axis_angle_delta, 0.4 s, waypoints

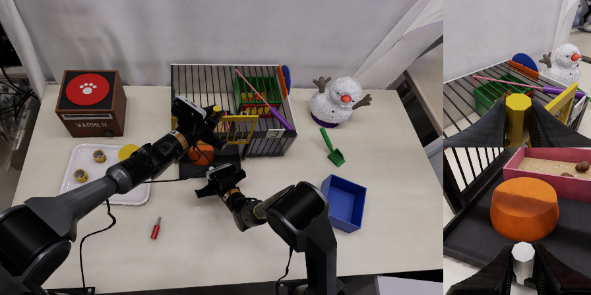R 375 -65 40, 79 37 -48, 42 -91 -1, 17. L 431 -60 279, 73 -65 -18, -67 -75 0, 18. Camera 3 3 867, 48 -11 -87, -3 -99 10

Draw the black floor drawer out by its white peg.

right position: -7.9 -0.3 -0.5; rotation: -0.48 0.87 0.07 8.7; gripper: 0.3
left position: 0.0 0.0 0.0; gripper: 0.5
